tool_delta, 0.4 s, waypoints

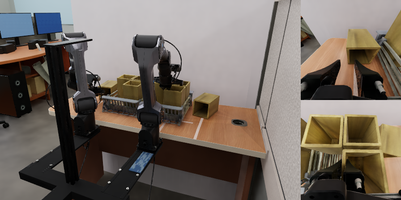R 90 381 1113, 17 88 44, 93 0 -37, 7. L -321 456 1295, 23 48 84, 96 0 -26, 38. Camera 515, 0 36 93, 100 0 0

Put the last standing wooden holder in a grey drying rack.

R498501500500499500515 L504501517500500499499
